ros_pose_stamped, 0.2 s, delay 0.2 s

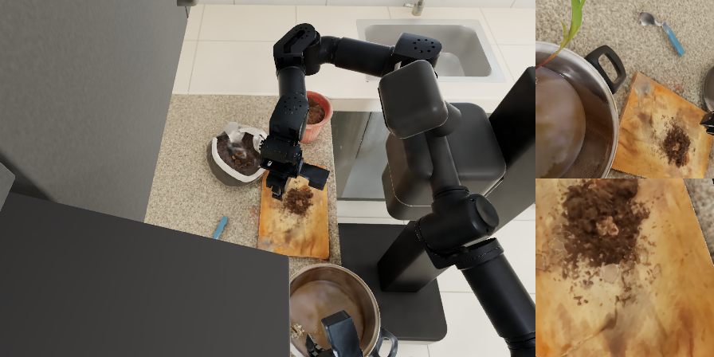R 359 18 114, -1 0 -100, 36 93 -1, 22. L 273 432 245, 22 -60 -77, -94 -35 1, 41. Camera 383 551 1054, 1 -53 -85, -100 -2 0
right_pose: {position: {x: 0.3594, y: 0.0184, z: 0.1143}, orientation: {x: -0.183, y: -0.983, z: 0.002, w: 0.005}}
right_gripper: {position: 0.0220}
left_pose: {position: {x: 0.2731, y: 0.4324, z: 0.2447}, orientation: {x: 0.773, y: -0.535, z: 0.279, w: 0.199}}
left_gripper: {position: 0.0407}

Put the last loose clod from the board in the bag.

right_pose: {position: {x: 0.4323, y: -0.0934, z: 0.1249}, orientation: {x: -0.101, y: -0.995, z: -0.001, w: 0.001}}
right_gripper: {position: 0.0000}
left_pose: {position: {x: 0.2731, y: 0.4322, z: 0.2447}, orientation: {x: 0.772, y: -0.536, z: 0.279, w: 0.198}}
left_gripper: {position: 0.0401}
